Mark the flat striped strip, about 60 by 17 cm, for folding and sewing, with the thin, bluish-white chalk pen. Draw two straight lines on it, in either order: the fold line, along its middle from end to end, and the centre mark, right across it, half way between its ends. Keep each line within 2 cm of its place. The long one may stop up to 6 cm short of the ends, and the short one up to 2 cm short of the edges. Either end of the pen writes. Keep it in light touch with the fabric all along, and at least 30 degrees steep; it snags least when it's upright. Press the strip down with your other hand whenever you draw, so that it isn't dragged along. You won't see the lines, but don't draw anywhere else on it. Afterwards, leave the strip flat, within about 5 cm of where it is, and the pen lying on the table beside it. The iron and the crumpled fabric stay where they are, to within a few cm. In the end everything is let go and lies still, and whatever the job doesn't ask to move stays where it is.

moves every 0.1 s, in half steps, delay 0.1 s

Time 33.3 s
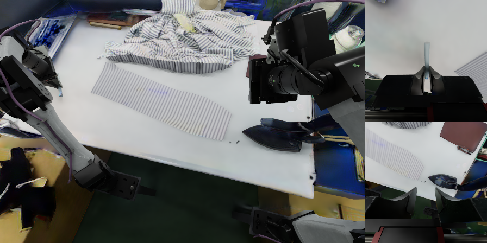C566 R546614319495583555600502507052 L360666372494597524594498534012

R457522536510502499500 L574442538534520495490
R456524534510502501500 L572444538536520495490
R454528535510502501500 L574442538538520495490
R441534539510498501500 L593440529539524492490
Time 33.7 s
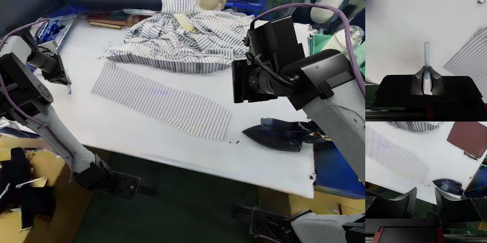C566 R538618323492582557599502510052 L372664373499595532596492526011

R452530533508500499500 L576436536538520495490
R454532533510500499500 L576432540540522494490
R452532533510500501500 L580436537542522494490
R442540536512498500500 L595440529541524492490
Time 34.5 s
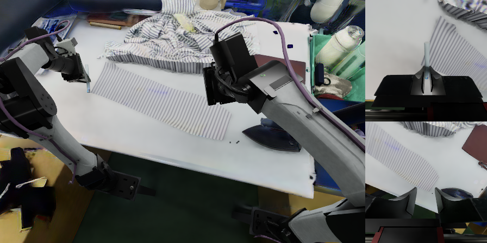C566 R522628329488580559598502519052 L394661374513587548598482506011

R455538528508500501500 L583438531537518489490
R455540528510498501500 L585436531539518489490
R452538531510498501500 L587434532539518489490
R440544535512496500500 L601438526540520486490
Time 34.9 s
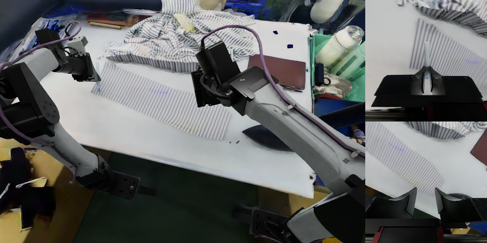C566 R514635332485579560597502523052 L406659374520582554598479496011

R452538529510498501500 L584438527535518487490
R452534531510498501500 L585436529536518485490
R450532533512498500500 L589434528538518485490
R442542536512498500500 L602436522540522482490
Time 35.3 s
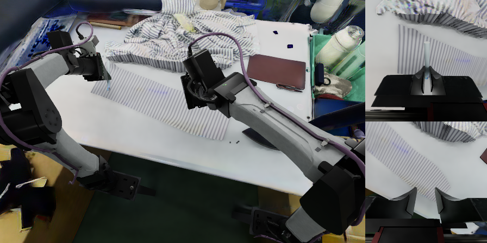C566 R507642335482578560596501526052 L418658375528576558596476486011

R452530531510498501500 L588436522536518485490
R450524533514498502500 L586432526538518485490
R447518540517498504500 L590430526538518485490
R437528543519494503500 L604430522540522482490
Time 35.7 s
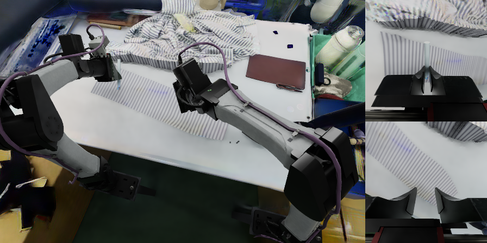C566 R501650336481578559596500529052 L429657375535570562594474476011

R448522535515496504500 L588432520536520483490
R458530532514496502500 L586430520538520483490
R460532534514496502500 L590428520538520481490
R456546534514496502500 L603426518540522480490
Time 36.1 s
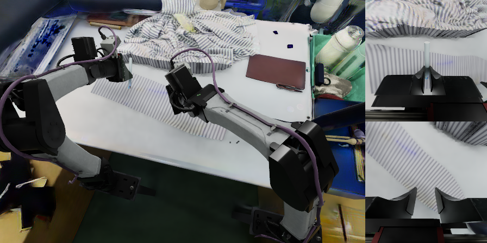C566 R494657339479577561595501532052 L441656375543563564590473466011

R465542525512496500500 L591426516536520483490
R474536520512498500500 L589426518536518483490
R484528518512500502500 L591424518538518481490
R490540516510500501500 L603426514538520481490
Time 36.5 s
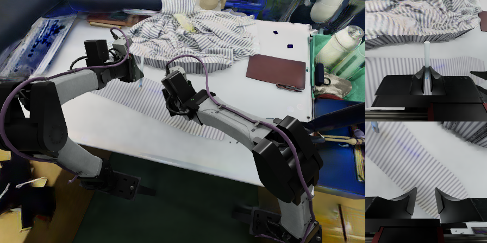C566 R490664341477575562594501534052 L453655376551556565586473456011

R495542511508500497500 L587430512534518481490
R497540508505500495500 L585442512536520481490
R499528508506500497500 L587456512539524478490
R497520508506502497500 L584466510537524479490
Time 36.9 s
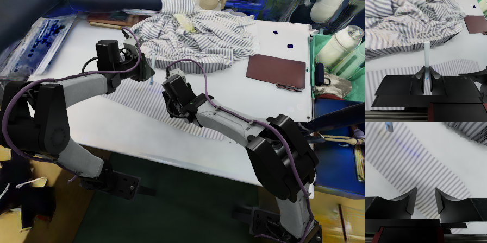C566 R489668342476574563594502534052 L465652376559547566580475446011

R499524506506502497500 L572486508535528479490
R501528504505502495500 L549494507535526479490
R501530504503502495500 L535492507532522481490
R503532504 L527486506526516484490
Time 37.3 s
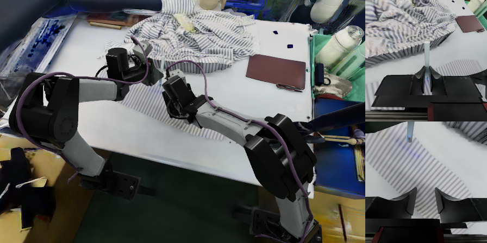C566 R489670342475573563594502534052 L473658376567538564574475437011

R501530504 L521472509524512487490
R501530504 L519468509522510487490
R506538497501500494500 L517474506517510490490
R511546490499500492500 L514478502513508490490
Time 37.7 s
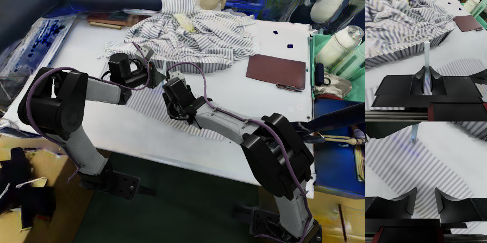C566 R489672343476573563594502534052 L474660377570533563571477433011

R512552486497500490500 L514476502513508490490
R514550486494500489500 L512474500511508492490
R518556481490500487500 L512474500511508492490
R519560477490500485500 L512474500509508493490
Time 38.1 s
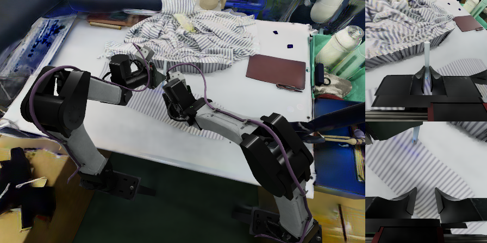C566 R489672343475572564594502534052 L474661377570532564571478433011

R521564475488500486500 L512474500509506491490
R524570470486500484500 L512474500509506491490
R526574468483500482500 L510478499509506493490
R528578466483500482500 L508486499505504495490
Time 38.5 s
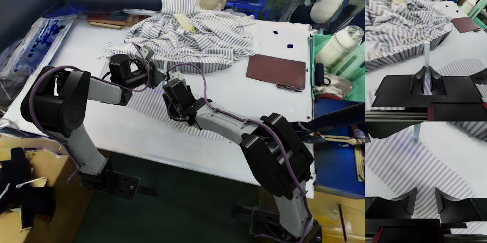C566 R489672343475572564594502534052 L475659377572529563569478431011

R527578464483500480500 L504492499
R530578466483500480500 L502496500
R530578466483500482500
R528578466483500482500
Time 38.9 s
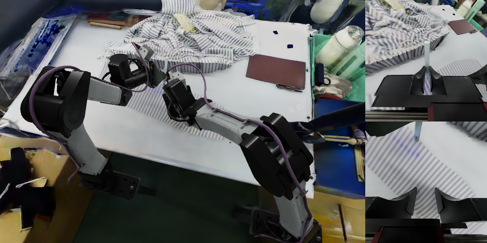C566 R489672343475572564594502534052 L476658377573526562568478430011

R530578466483500482500
R530578466483500480500
R529578464483500480500
R527578464483500480500
R529578464483500480500
R538592454477498477500 L497510510
R549606443472498472500 L495516519
R557620433467498466500 L494526517
R557618433467498466500 L497514519
R556616436469498468500 L498502516
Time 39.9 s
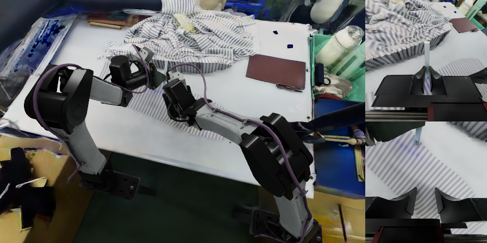C566 R489673343475572564594502534052 L475661377574527562568477430011

R564630424463498463500 L498512512500500502490
R566630424463498463500 L498512512
R564628426464498463500 L498512512
R564628424464498463500 L496510513
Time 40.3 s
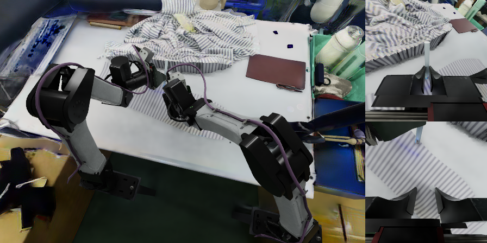C566 R489673343475572564594502534052 L476661377574526562567477430011

R564628424464498463500 L495510511
R566628426463498463500 L495510511
R564628424463498463500 L495510511
R564628424463498463500 L495510511
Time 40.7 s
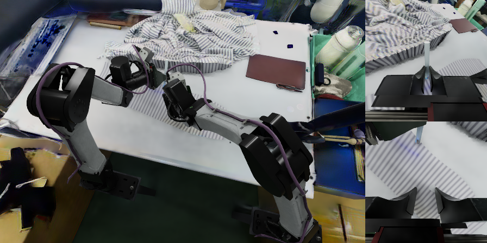C566 R489673343475572565594501534052 L476662378574526562567477429011

R564628424463498463500 L495510507
R564628426463498463500 L496510501
R564628426463498463500 L496508499
R564628424463498463500 L496508499
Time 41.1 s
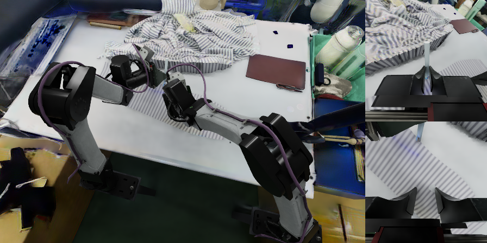C566 R489673343475572565594501534052 L476662379574526562567477429011

R564628424463498463500 L496508499
R564628426463498463500 L497508496
R500500500500500500500 L500500500500500500490
hold
R502502498
R503506495
R509516489493500495500 L500496502502500500490
R514524482491500493500 L502492502
R517532477489500491500 L502490502504500497490
R517532477488500489500 L502490502
R519538475486498490500 L503488504
R522542471484498488500 L503488504506502497490
R524546468484498486500 L505486503506502497490
R525550464482498484500 L505484503508502497490
R529554462480498485500 L505484503508502497490
R529556462480498485500 L505484503508502497490
R527554462480498485500 L505484503508502497490
R527554462482498484500 L505484503508502497490
R529554464482500484500 L505484503508502497490
R529554464482500484500 L505484503508502497490
R527554462482498484500 L505484503506502497490
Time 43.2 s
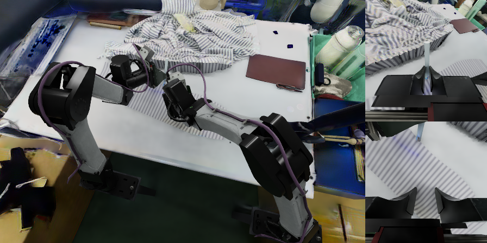C566 R489673343475572565594501534052 L476662379574526562567478429011

R527554462480498485500 L505486503506502497490
R527554462480498485500 L504488501
R527554464482498484500 L504488501
R529554464482498484500 L504492499
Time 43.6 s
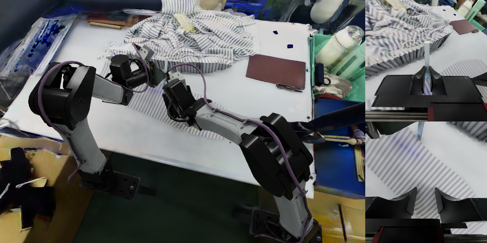C566 R489673343475572565594501534052 L476661380574524563567480428011

R529554464482498484500 L504496497
R527554462480498485500 L502496498
R527554462482498484500
R529554464482498484500
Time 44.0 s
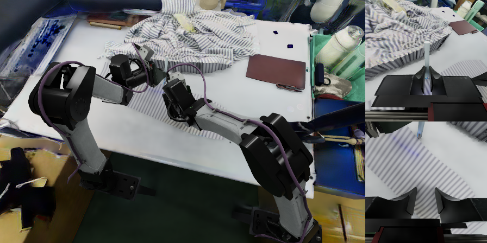C566 R489673343475572565594501534052 L476660380575523562566480428011

R529554464482498484500
R527554462480498485500
R527554462480498485500 L495512497492496501490
R529554464482498484500 L491526491486494504490
R529554464482498484500 L490532487484494504490
R529554464482500484500 L490538483481494507490
R529554462482498484500 L487530480484494504490
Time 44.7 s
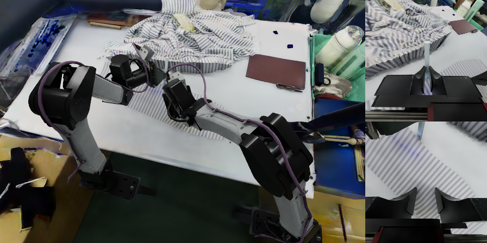C566 R489673343475572565594501534052 L476661379575524562566479428011

R527554464482498484500 L487524476486496504490
R527554462480498485500 L481522464489494506490
R527554462480498485500 L475522453487494506490
R527554462480498485500 L469524438485494506490
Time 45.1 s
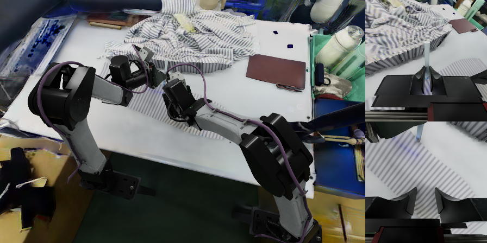C566 R489673343475572565594501534052 L475661378575525562566478428011

R529554464482498484500 L466528430485494506490
R529554464482500484500 L465528426485494506490
R529554464482500484500 L467528426485496508490
R529554462480498485500 L469530424485496508490
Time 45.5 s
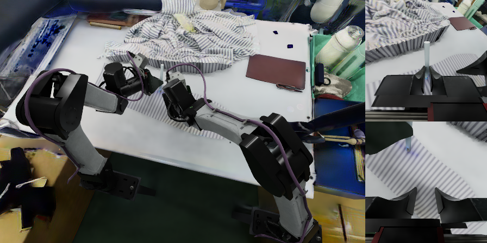C566 R489673343475572565594501534052 L471661370573526563568477431011

R527556462480498485500 L469532422483498508490
R527554462480498485500 L469534422483498508490
R529554464482498484500 L469534420483498508490
R529554464482500484500 L471534419483500508490
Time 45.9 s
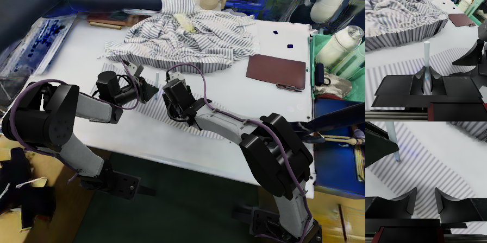C566 R489673343475572565594501534052 L466661361571528564570477432011

R529554464482500484500 L472536415481500509490
R529554464482498484500 L472538415481500507490
R527554462480498485500 L474538413481500507490
R527554462480498485500 L477536420481500507490
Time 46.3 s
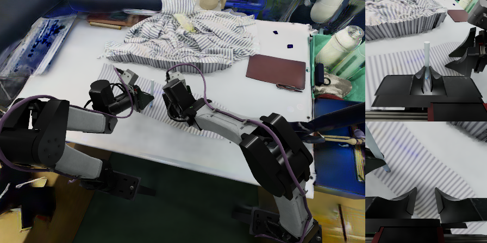C566 R489673343475572565594501534052 L462661352570530565571477434011

R529554464482498484500 L480536426481502507490
R529554464482498484500 L483536436481502507490
R529554464482498484500 L486534441483502506490
R529556462482498484500 L493506463491504505490
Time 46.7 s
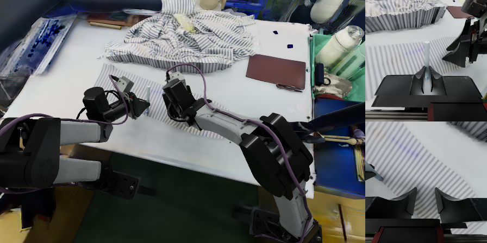C566 R489673343475572565594501534052 L459661345569532565572477435011

R529554464482498484500 L497476480501504504490
R519536475486500490500 L501450492
R511516488493500495500 L504428499
R507496491495500497500 L511428505500508502490
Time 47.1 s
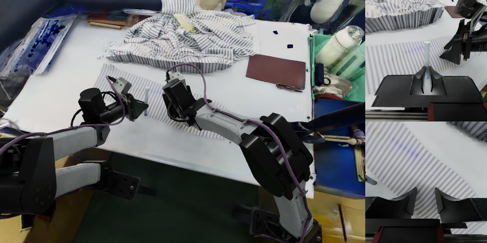C566 R489673343475572565594501534052 L458657343569532565572478434011

R505478493 L518440499498514502490
R505454493494500497500 L528476486496520501490
R505432493494502497500 L533494479498522502490
R513428494484514504500 L541498478502526502490
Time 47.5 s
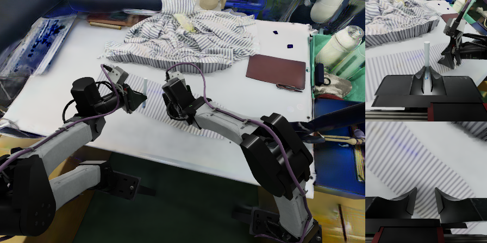C566 R489672342477574563594500534052 L460648345572530563569479431011

R520426495477526509500 L546496481506526501490
R539434491471536512500 L548496485508528501490
R565450485465540513500 L551490489512528500490
R584470476459544512500 L553486493516528500490
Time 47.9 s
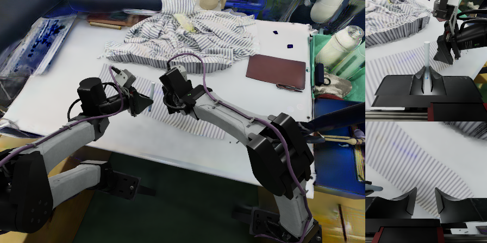C566 R491665342481580557597505525052 L466649341579530554561478423011

R585472474459544512500 L556480494520528499490
R579464475462544515500 L558478496522530499490
R575460473464542517500 L560476496522530499490
R577462473462542517500 L562476497522530497490
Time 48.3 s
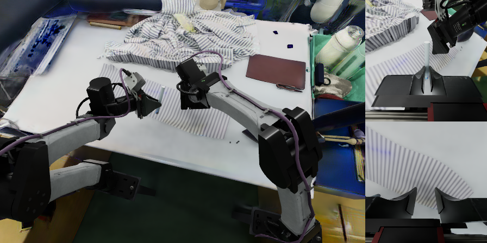C566 R505666340490590543599510502052 L474650338586528543549480415011

R577462473464544515500 L564476495522530497490
R571462474464544515500 L566478495522528497490
R567466471462542515500 L566478495524528497490
R556472470460542516500 L568478495524530497490
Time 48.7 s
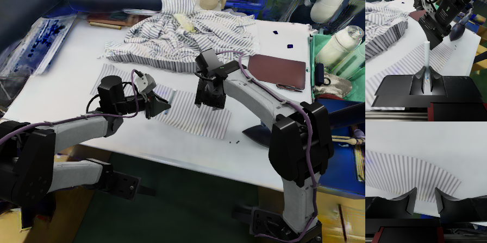C566 R517665339493596529597514478052 L484650336591525532536484408011

R548480471458542514500 L570478494522530497490
R542496468455542512500 L572478494522530495490
R537516464451542511500 L574480492522530495490
R535530459445542510500 L573484490522530495490
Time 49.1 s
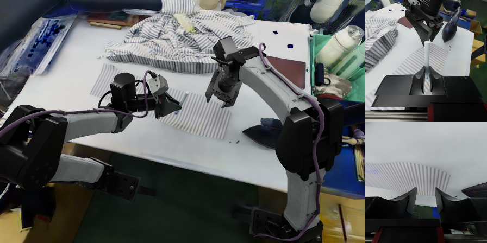C566 R525661340490598518589517458052 L494649334596522519522490403011

R531530461445542512500 L575484490522530495490
R523524464447542511500 L577482489522530495490
R517520463447544511500 L579484489522530495490
R509518464445544512500 L579488487520530495490
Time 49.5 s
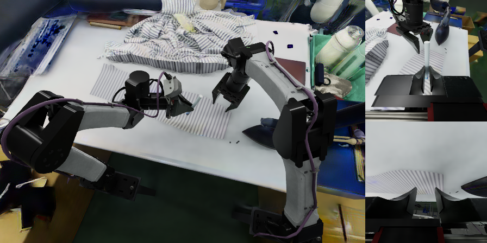C566 R530665339486599500578511438052 L505649332598519506507496400011

R505522463445544512500 L579490485520532495490
R503522463455532508500 L578492483518532496490
R501520462464522505500 L580492483518532496490
R497514466474512504500 L578508481514522498490
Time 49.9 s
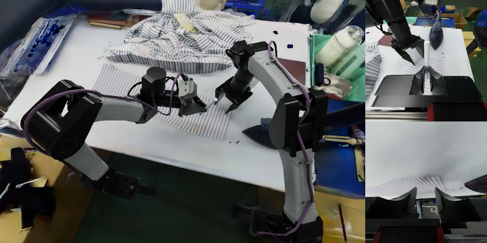C566 R531669339480597487566503425052 L517648329598517492492503400011

R498512470480508503500 L572524482510514501490
R500514472482506501500 L549526487506506501490
R500518472482506501500 L540524498506500499490
R500524472482506501500 L535518507508496499490
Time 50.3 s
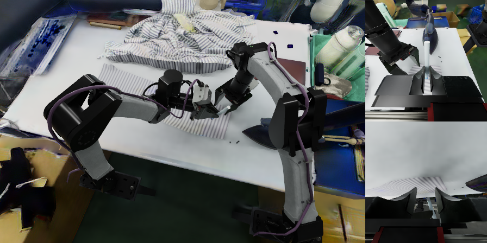C566 R531669338479597486564502424052 L526652325597518482481504402011

R500524472482506501500 L530510510508494499490
R501526476484506500500 L525510509506494499490
R501528478484506500500 L519510509506494497490
R503534477484504500500 L516512512506494499490
